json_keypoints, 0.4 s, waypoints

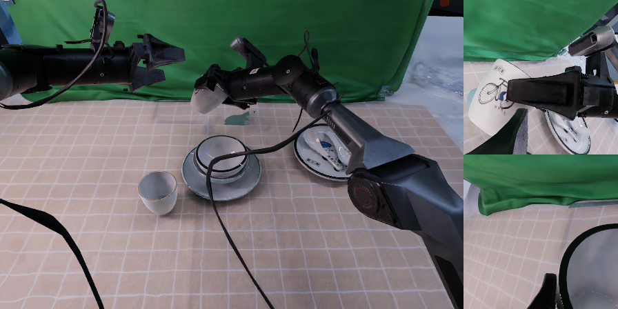R 584 68 124, 48 71 -51, 28 -68 -68, 76. L 505 148 232, 51 -83 -24, -48 -51 71, 97. Camera 14 31 518, 68 -2 -73, 1 -100 3
{"right": {"points": [526.0, -18.1, 185.0, 570.4, 99.9, 156.7, 597.4, 35.1, 91.3]}, "left": {"points": [444.2, 247.2, 261.3, 476.5, 118.2, 273.9, 533.3, 177.6, 190.2]}}

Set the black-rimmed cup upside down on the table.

{"right": {"points": [530.6, -36.4, 198.2, 583.6, 71.0, 169.8, 584.4, 44.0, 122.1]}, "left": {"points": [443.6, 244.6, 261.8, 476.1, 115.4, 273.9, 533.7, 176.4, 190.2]}}
